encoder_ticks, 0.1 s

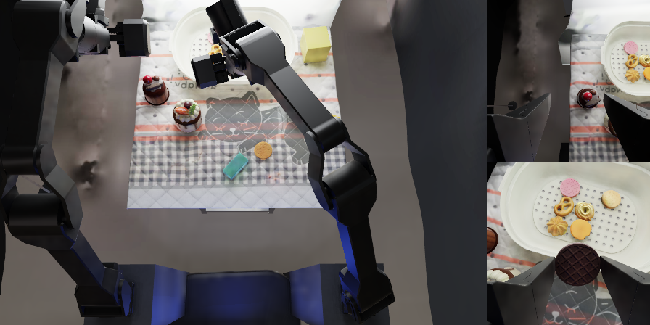R joints 30 129 119 -52 7 11, 486 6 129, 46 13 -88, 29 -96 0, 40. L joints 0 111 114 -63 0 -1, 473 247 229, 49 0 -87, 1 -100 0, 56. Camera 27 -4 862, 31 -1 -95, -1 -100 1
2391,3513,3399,1454,2124,2178,40,2044,3312,3340,1328,2048,2040,56

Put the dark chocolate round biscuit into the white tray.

2336,3662,3487,1573,2157,2208,30,2044,3312,3340,1328,2048,2040,56
